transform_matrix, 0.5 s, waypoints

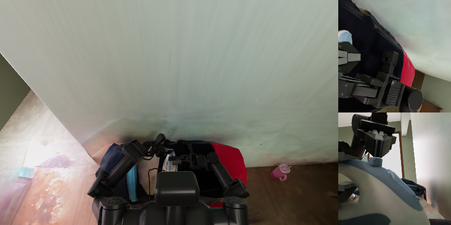R 392 10 119, 1 100 3, -7 4 -100, 37. L 448 6 155, 22 -79 -57, -92 -37 15, 0. Camera -64 31 1183, 64 -1 -77, 0 -100 1
right matrix: 0.997 -0.072 0.007 0.392 -0.004 0.035 0.999 0.010 -0.072 -0.997 0.035 0.119; gripper: 0.037
left matrix: 0.329 -0.918 0.222 0.448 -0.490 -0.367 -0.791 0.006 0.807 0.152 -0.571 0.155; gripper: 0.000

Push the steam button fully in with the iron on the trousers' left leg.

right matrix: 0.998 -0.061 0.019 0.395 -0.018 0.018 1.000 0.010 -0.061 -0.998 0.017 0.118; gripper: 0.000
left matrix: 0.330 -0.917 0.223 0.446 -0.481 -0.367 -0.796 0.007 0.812 0.156 -0.563 0.142
